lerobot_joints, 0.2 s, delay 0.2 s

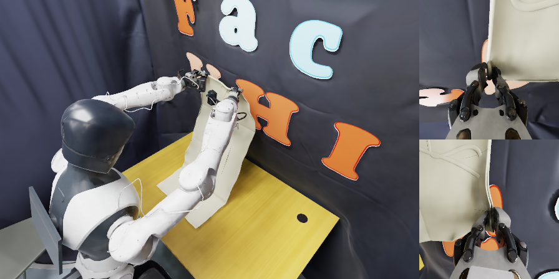R joints 32 -82 -10 -37 -69 -19 3, 754 -23 653, 88 47 -6, 7 0 100, 9. L joints -34 -60 14 -60 70 -11 -24, 756 211 656, 99 -10 -1, -1 1 -100, 9. Camera -106 -716 1264, 53 55 -64, 72 -70 -1
{"right_j1.pos": 32.0, "right_j2.pos": -82.4, "right_j3.pos": -9.7, "right_j4.pos": -36.7, "right_j5.pos": -69.5, "right_j6.pos": -19.0, "right_j7.pos": 2.7, "right_grip.pos": 7, "left_j1.pos": -34.3, "left_j2.pos": -59.7, "left_j3.pos": 13.6, "left_j4.pos": -59.8, "left_j5.pos": 69.8, "left_j6.pos": -10.9, "left_j7.pos": -23.6, "left_grip.pos": 7}

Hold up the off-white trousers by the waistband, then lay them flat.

{"right_j1.pos": 30.0, "right_j2.pos": -85.7, "right_j3.pos": -8.4, "right_j4.pos": -36.0, "right_j5.pos": -64.9, "right_j6.pos": -24.4, "right_j7.pos": 9.1, "right_grip.pos": 0, "left_j1.pos": -29.7, "left_j2.pos": -57.0, "left_j3.pos": 13.5, "left_j4.pos": -59.3, "left_j5.pos": 71.4, "left_j6.pos": -9.9, "left_j7.pos": -17.8, "left_grip.pos": 0}
